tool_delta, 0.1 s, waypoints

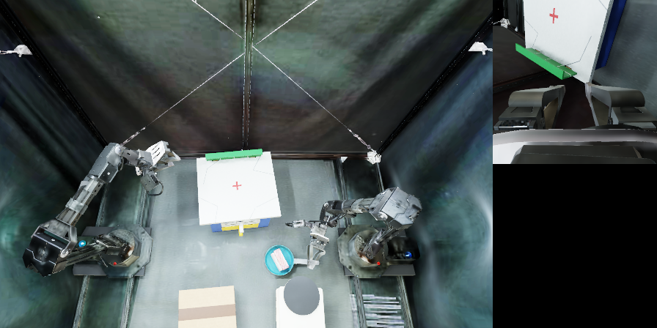R 248 1113 155, -42 21 -88, -10 -98 -19, 37. L -231 941 476, 62 76 20, -72 65 -24, 23. Camera 1238, 2 90 45, 100 -2 0

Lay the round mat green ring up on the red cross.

R505500511500501498499 L499491497501500501500
